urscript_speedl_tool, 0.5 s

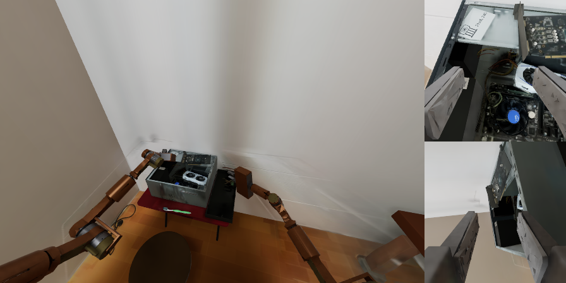R 107 646 603, -60 26 76, 16 96 -20, 27. L -301 630 736, 6 71 70, 100 -1 -8, 48. Base. Head 0 34. Camera 933, 0 56 83, 100 0 0

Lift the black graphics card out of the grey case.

speedl(in_tool([0.000, 0.000, 0.000, 0.00, 0.00, 0.00]), a=5) # right
rq_move(178) # right
speedl(in_tool([0.000, 0.000, 0.000, 0.00, 0.00, 0.00]), a=5) # left
rq_move(117) # left
set_base([0.044, -0.027, 0.017])
set_head([0.00, 0.00])
